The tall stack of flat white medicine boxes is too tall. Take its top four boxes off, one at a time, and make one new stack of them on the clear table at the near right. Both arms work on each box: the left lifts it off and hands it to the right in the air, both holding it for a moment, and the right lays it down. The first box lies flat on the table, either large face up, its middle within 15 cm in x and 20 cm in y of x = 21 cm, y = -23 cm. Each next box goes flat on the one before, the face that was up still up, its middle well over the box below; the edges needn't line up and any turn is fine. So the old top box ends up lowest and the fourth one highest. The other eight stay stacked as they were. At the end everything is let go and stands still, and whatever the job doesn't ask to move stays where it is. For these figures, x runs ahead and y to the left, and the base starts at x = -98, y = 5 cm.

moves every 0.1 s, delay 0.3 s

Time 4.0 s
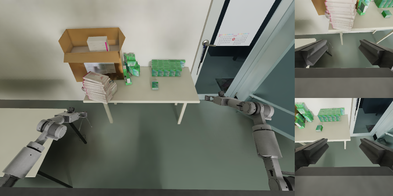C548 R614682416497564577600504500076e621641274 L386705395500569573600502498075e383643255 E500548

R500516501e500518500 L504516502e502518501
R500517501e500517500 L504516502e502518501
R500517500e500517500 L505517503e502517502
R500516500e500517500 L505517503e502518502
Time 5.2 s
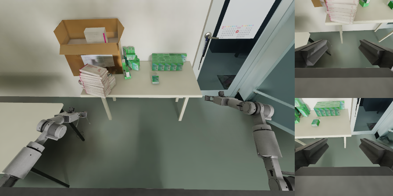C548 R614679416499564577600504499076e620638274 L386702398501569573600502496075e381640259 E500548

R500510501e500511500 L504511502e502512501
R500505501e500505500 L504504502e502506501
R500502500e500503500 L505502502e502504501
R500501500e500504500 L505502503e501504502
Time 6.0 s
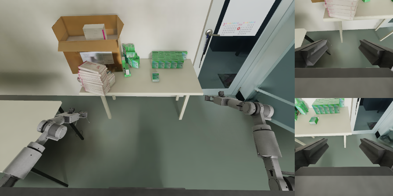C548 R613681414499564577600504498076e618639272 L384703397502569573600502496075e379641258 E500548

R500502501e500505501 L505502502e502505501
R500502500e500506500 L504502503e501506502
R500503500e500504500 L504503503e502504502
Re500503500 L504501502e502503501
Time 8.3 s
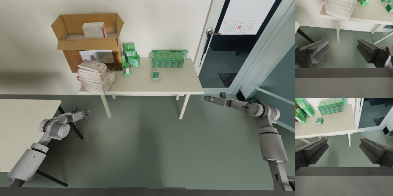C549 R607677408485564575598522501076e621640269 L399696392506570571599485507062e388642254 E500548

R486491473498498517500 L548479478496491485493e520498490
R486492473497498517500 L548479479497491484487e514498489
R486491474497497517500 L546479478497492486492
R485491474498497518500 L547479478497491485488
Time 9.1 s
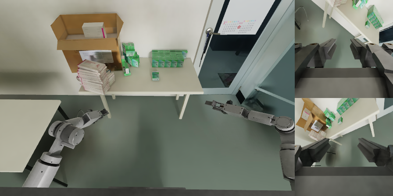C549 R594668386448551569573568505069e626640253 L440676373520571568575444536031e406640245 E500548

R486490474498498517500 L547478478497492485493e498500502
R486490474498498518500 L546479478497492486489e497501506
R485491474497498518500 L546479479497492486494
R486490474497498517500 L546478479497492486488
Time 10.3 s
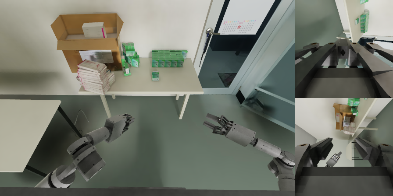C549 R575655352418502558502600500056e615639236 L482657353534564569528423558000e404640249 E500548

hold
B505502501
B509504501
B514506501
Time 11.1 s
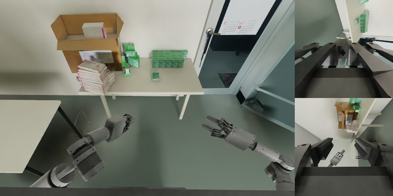C548 R572656352418501558500600499056e610640236 L479658356534564569529423557000e399642256 E500548

B518509501
B518509501
B518509502
B518509502
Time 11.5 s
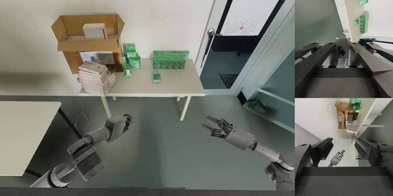C548 R575654352418501558500600499056e614638236 L482656355534564569529423557000e402639255 E500548

B518509501
B518509501
B518509501
B518509501
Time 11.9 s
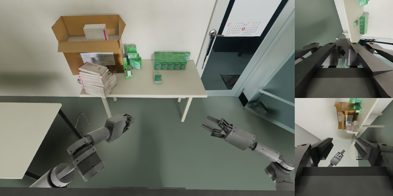C548 R571654354418501558500600499056e610638237 L478656357534564569529423557000e398640257 E500548

B518509501
B518509501
B518509502
B518509502
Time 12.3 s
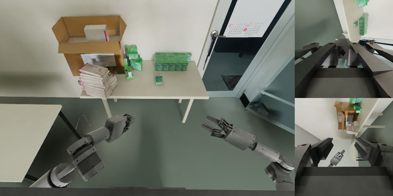C548 R572653352418501557500600499056e612637236 L479655354534564569529423557000e400639254 E500548

B518509501
B518509501
B518509501
B518509501
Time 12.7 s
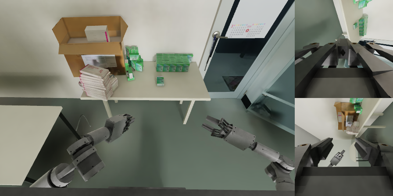C548 R574653353418501557500600499056e614637237 L482655356534564569529423557000e402639255 E500548

B519509501
B519509501
B519509501
B518509501
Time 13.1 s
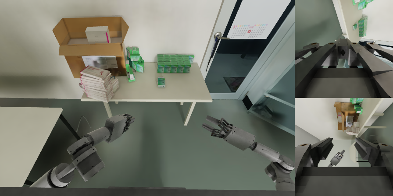C548 R574656351418501558500600499056e613640235 L481658354534564569529423557000e401642254 E500548

B518509501
B518509501
B518509502
B518509502
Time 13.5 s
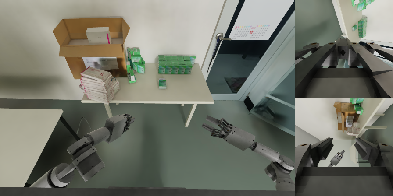C548 R574655348419501559500600499056e611638232 L481656352535564568530423557000e400640254 E500548

B518509501
B518509501
B518509501
B518509501
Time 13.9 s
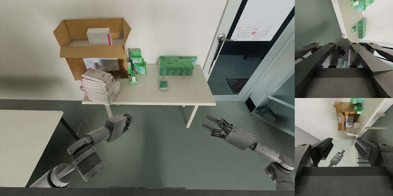C548 R575655353419501558500600499056e613639236 L482657356534564569529423557000e402641257 E500548

B518509501
B518509501
B518509501
B518509501
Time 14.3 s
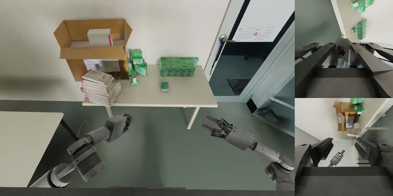C548 R573655350418501558500600499056e612639233 L480657353534564569529423557000e400640253 E500548

B518509502
B518509502
B519509501
B519509501
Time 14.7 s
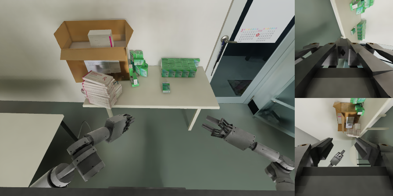C548 R576655348418501557500600499056e616639232 L483657350534564569529423557000e404640250 E500548

B519509501
B518509501
B518509501
B518509501
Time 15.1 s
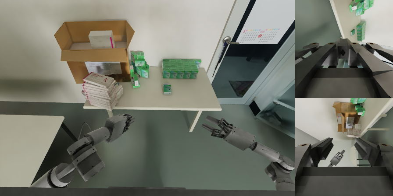C548 R573659352418501558500600499056e612643236 L480661356534564569529423557000e400645256 E500548

B518509501
B518509502
B518509502
B518509501
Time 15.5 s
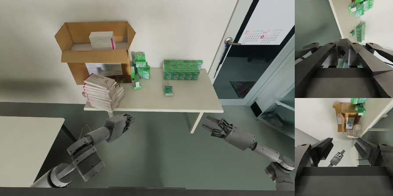C548 R571654352418501557500600499056e611638236 L478656354533564569528423558000e399640254 E500548

B518509501
B518509501
B518509501
B518509501
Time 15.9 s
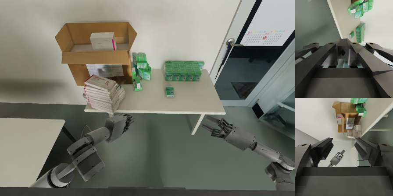C549 R571656348418501558500600499056e610640232 L478658352534564569529423557000e398642252 E500548

B518509501
B518509501
B519509501
B519509502
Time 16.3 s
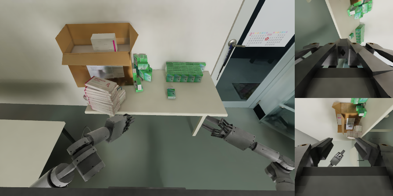C548 R575657350419501558500600499056e613640234 L482658354535564568529423557000e401642255 E500548

B519509502
B518509501
B518509501
B518509501
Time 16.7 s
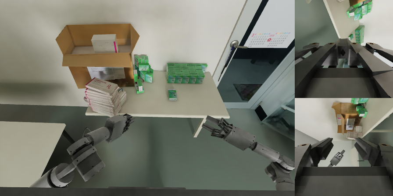C549 R574657347418501558500600499056e613641231 L482659351534564569529423557000e402643251 E500548

B518509501
B518509501
B518509501
B518509501
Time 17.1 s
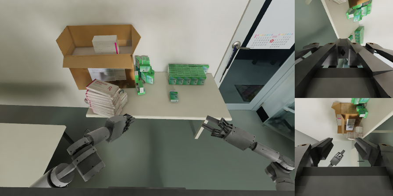C548 R574653351418501558500600499056e612637235 L481655355534564569529423557000e401639255 E500548

B518509501
B518509502
B518509502
B518509501
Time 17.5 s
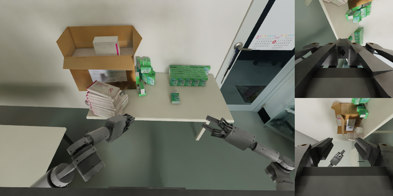C549 R571655350419501558500600499056e609639234 L478657353534564569529423557000e397641254 E500548

B518509501
B519509501
B519509501
B519509501
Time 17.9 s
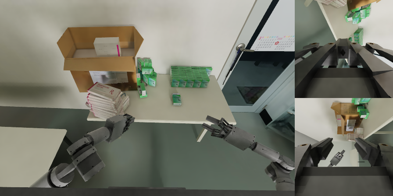C548 R573657352418501557500600499056e613641236 L480659354534564569529423557000e401643254 E500548

B518509501
B518509502
B518509501
B518509501
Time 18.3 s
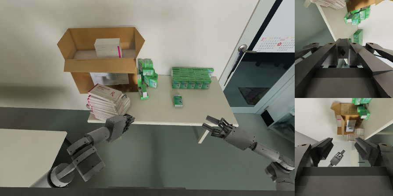C548 R572654353419501559500600499056e609638236 L479656358535564568530423557000e397640259 E500548

B518509501
B518509501
B518509502
B518509501
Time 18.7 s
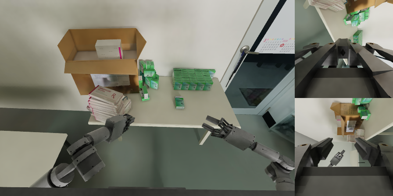C548 R573655352417501556500600499056e614639237 L480657353533564569528423558000e402641252 E500548

B518509501
B518509501
B518509501
B518509501
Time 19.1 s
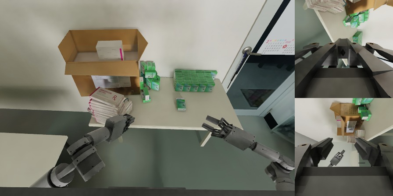C549 R575655351418501558500600499056e614638234 L483656354534564569529423557000e402640254 E500548

B518509502
B519509502
B519509501
B519509501
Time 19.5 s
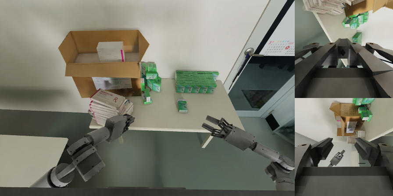C548 R572657353419501558500600499056e611641237 L479659357534564569529423557000e399643257 E500548

B518509501
B518509501
B518509501
B518509501
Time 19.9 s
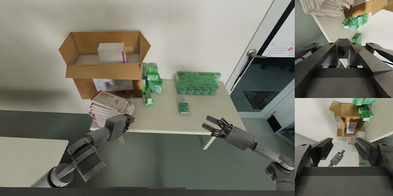C548 R569654354418501557500600499056e608638238 L476656357534564569529423557000e396639257 E500548

B518509501
B518509501
B518509502
B518509502
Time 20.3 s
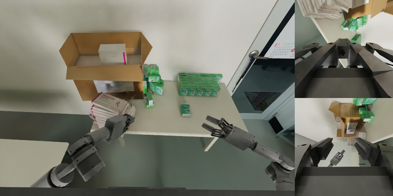C548 R572653353418501558500600499056e611637237 L479655356534564569529423557000e399639256 E500548

B518509501
B518509501
B518509501
B518509501
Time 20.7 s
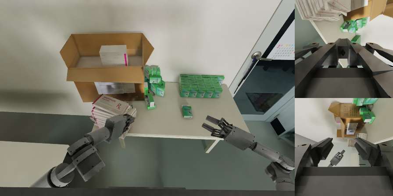C548 R573655352418501558500600499056e612639236 L480657355534564569529423557000e400641255 E500548

B519509501
B519509502
B519509501
B518509501
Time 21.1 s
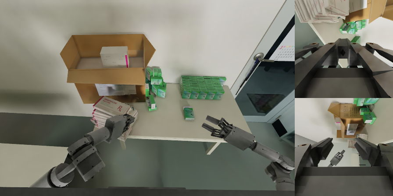C548 R570650349419501558500600499056e609634233 L477652353534564569529423557000e397636253 E500548

B518509501
B518509501
B518509501
B518509501
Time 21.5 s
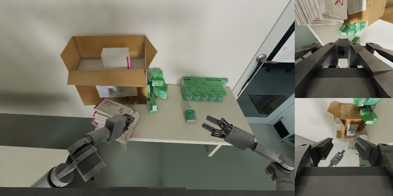C548 R573655353419501559500600499056e611639237 L480657357535564568530423557000e399641258 E500548

B518509502
B518509501
B518509501
B514507501
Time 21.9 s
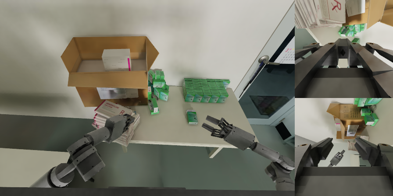C548 R573656349419501559500600499056e611640232 L480657353535564568530423557000e399641254 E500548

B509505501
B505503501
hold
hold
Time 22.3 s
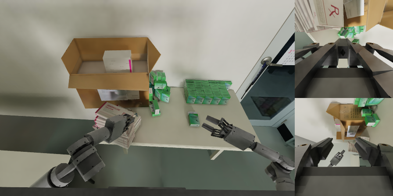C548 R573655348418501558500600499056e612639231 L480657351534564569529423557000e400641251 E500548

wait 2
L501510507
L501521514
L500524516500499501500e482501523
L500523516e480501529
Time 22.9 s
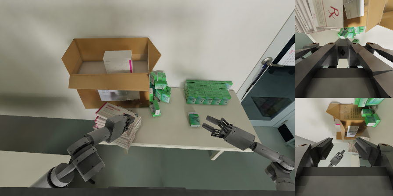C548 R573655347418501558500600499056e612639231 L481658351534564569529423557000e399641252 E500548

L500523517
L501523516
L494512512e485499518
L488500508e481498519
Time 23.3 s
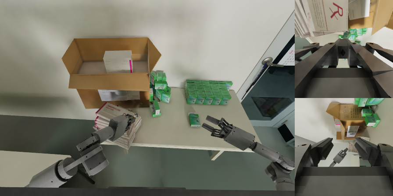C548 R573655347418501558500600499056e612639231 L481670359533565569529424558000e392641260 E500548

L483498509
L481499509
L480499510
L481499509
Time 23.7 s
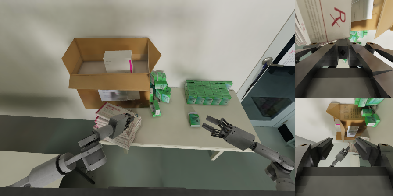C548 R573655347418501558500600499056e612639231 L476671363533564569528423558000e386640265 E500548

L480499509e482497508
L480499509e482497507
L481490496
L482481481
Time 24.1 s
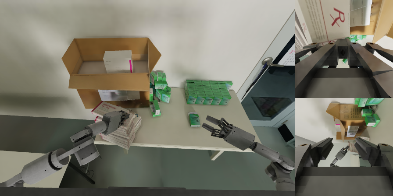C548 R573655347418501558500600499056e612639231 L468671367533564569529424558000e379640266 E500548

L468490486505506496514
L454499497510512493507
L445505500510513494507
L443506501510514493500e421458467
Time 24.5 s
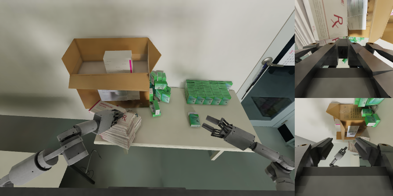C548 R574655347418501558500600499056e612639231 L460664364539560570528420553001e366636262 E500548

L446507502510514493505e437458474
L449508503510513493505
L455510505511509491515
L459510508511505489513
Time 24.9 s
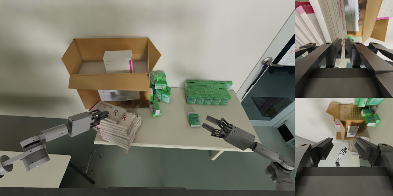C548 R573655347418501557500600499056e612639231 L436666364559544568528410534007e335623251 E500548

L465512510511503488522
L469513512512502488516
L472513512512502487523
L473514514512502487516
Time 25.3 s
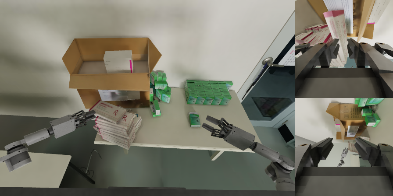C548 R573655347418501558500600499056e612639231 L417672369571520567515402513030e330619251 E500548

L487505509507501493510
L498500504
hold
hold
